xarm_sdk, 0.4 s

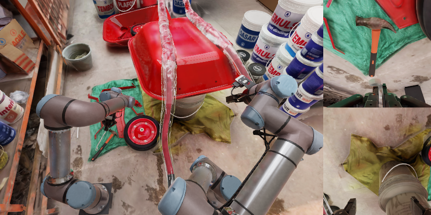R 375 -413 609, 47 3 -88, -3 100 2, 87. L 460 378 168, -66 32 -67, -45 -89 2, 8. Camera -102 -20 1275, 56 -2 -83, -3 -100 0
right.set_servo_cartesian([375.0, -412.9, 608.6, 178.7, 28.0, -178.9])
right.set_gripper_position(844)
left.set_servo_cartesian([459.9, 377.6, 167.8, 178.5, 47.5, -28.0])
left.set_gripper_position(80)

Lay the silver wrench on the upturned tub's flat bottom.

right.set_servo_cartesian([375.0, -412.9, 608.7, 178.7, 28.1, -178.9])
left.set_servo_cartesian([490.7, 312.9, 317.8, 182.3, 29.4, -53.1])
left.set_gripper_position(0)
